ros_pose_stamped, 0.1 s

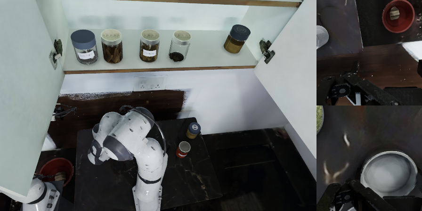R 249 -37 7, 0 0 -100, -70 71 0, 77. L 346 232 282, -1 0 -100, 0 100 0, 88. Camera -251 -199 1277, 57 -15 -81, -8 -99 12
right_pose: {position: {x: 0.2489, y: -0.0375, z: 0.0074}, orientation: {x: 0.379, y: -0.926, z: 0.000, w: 0.002}}
right_gripper: {position: 0.0772}
left_pose: {position: {x: 0.3463, y: 0.2319, z: 0.2819}, orientation: {x: -0.001, y: -1.000, z: 0.000, w: 0.003}}
left_gripper: {position: 0.0878}

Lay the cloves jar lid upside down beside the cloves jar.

right_pose: {position: {x: 0.2489, y: -0.0375, z: 0.0074}, orientation: {x: 0.378, y: -0.926, z: 0.001, w: 0.002}}
right_gripper: {position: 0.0632}
